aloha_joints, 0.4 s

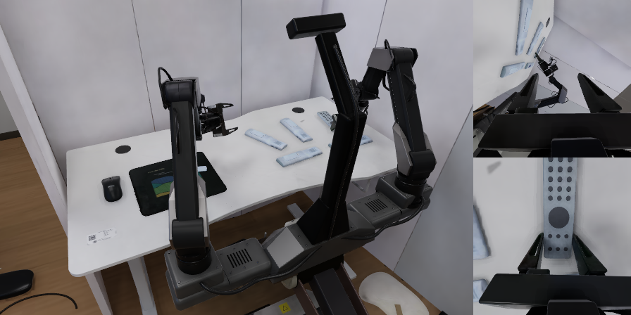R joints -13 124 -55 -16 4 -4, 425 -422 15, 50 -7 -86, -14 -99 0, 49. L joints -19 123 -51 -59 -46 -102, 419 60 171, 38 -90 -21, 50 1 87, 72. Camera -472 418 694, 75 -31 -59, -39 -92 0
[-0.337, 2.150, -0.892, -1.026, -0.804, -1.772, 0.78, -0.231, 2.162, -0.960, -0.286, 0.062, -0.072, 0.53]

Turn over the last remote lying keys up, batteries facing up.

[-0.337, 2.150, -0.892, -1.026, -0.804, -1.772, 0.78, -0.214, 2.084, -1.006, -0.146, 0.070, -0.039, 0.39]
